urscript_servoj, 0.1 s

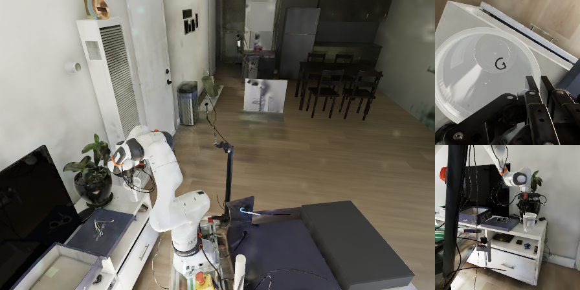R joints -66 42 9 -96 -7 139 -65, 354 -575 671, 0 2 -100, -20 98 2, 9. Camera -61 712 1743, -11 -85 -52, -99 13 0
servoj([-1.1504, 0.7403, 0.1495, -1.6718, -0.1274, 2.4177, -1.1330])
rq_move(228)

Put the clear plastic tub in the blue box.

servoj([-1.1466, 0.5130, 0.1835, -1.7893, -0.1071, 2.3195, -1.1095])
rq_move(255)
